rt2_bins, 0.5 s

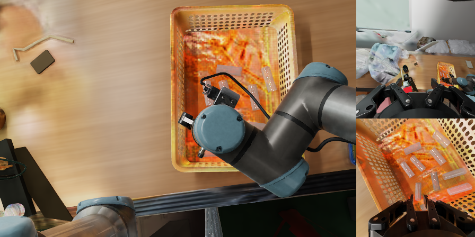R 322 162 48, 10 13 -99, -59 -79 -16, 34. L 258 619 707, 47 -4 -88, 0 -100 4, 88. Camera 220 114 906, 17 12 -98, -14 -98 -15

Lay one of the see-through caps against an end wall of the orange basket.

0 128 128 124 128 128 128 157 128 128 128 128 128 128 0
